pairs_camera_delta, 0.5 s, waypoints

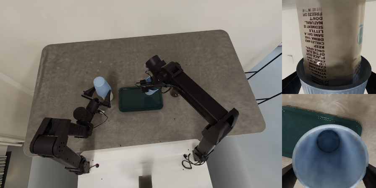R 63 -37 768, -17 18 97, 95 -22 20, 77. L -208 -29 812, 39 -85 35, -92 -36 14, 77. Camera 867, -1 -38 -92

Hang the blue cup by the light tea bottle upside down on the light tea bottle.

R: position x=+2 y=+16 z=+28 rotation rx=-2.9 ry=+2.2 rz=-18.2 grip=-39 | L: position x=+0 y=+0 z=+0 rotation rx=+0.1 ry=+0.1 rz=+0.0 grip=-40
